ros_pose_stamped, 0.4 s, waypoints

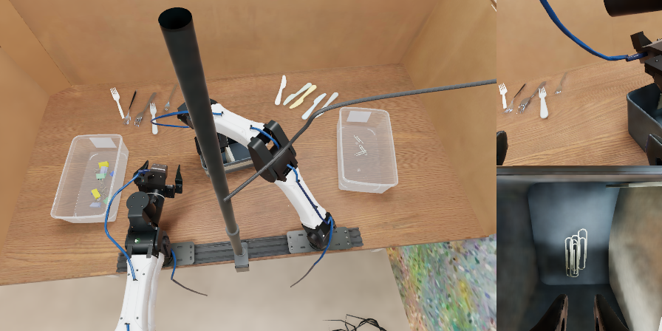R 323 63 92, 2 -4 -100, 17 -98 4, 20. L 242 219 182, 98 -14 -12, -17 -97 -19, 93. Camera -188 -23 965, 46 -2 -89, -9 -100 -2
right_pose: {position: {x: 0.3233, y: 0.0634, z: 0.0923}, orientation: {x: 0.996, y: 0.087, z: 0.009, w: 0.019}}
right_gripper: {position: 0.0196}
left_pose: {position: {x: 0.2421, y: 0.2186, z: 0.1816}, orientation: {x: -0.737, y: 0.128, z: -0.664, w: 0.017}}
left_gripper: {position: 0.0928}

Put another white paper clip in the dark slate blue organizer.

right_pose: {position: {x: 0.3295, y: 0.0317, z: 0.1533}, orientation: {x: 0.996, y: 0.088, z: 0.027, w: 0.001}}
right_gripper: {position: 0.0195}
